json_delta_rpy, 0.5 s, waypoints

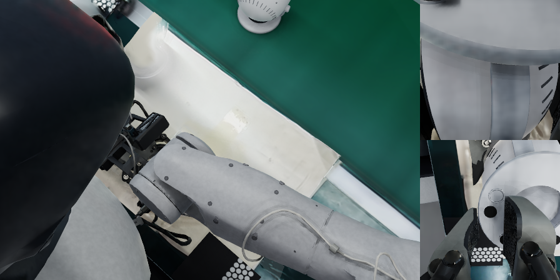R 207 4 161, 0 25 -97, 100 0 0, 19. L 241 10 71, 1 -98 -19, -99 -3 12, 91. Camera 99 -205 1098, 23 21 -95, 66 -75 0

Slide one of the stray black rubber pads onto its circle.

{"right": {"position": {"x": -1.2, "y": -0.8, "z": -5.4}, "rotation": {"roll": 0.1, "pitch": -0.1, "yaw": 0.1}, "grip": 0.13}, "left": {"rotation": {"roll": -0.1, "pitch": 0.0, "yaw": -0.1}, "grip": 0.70}}
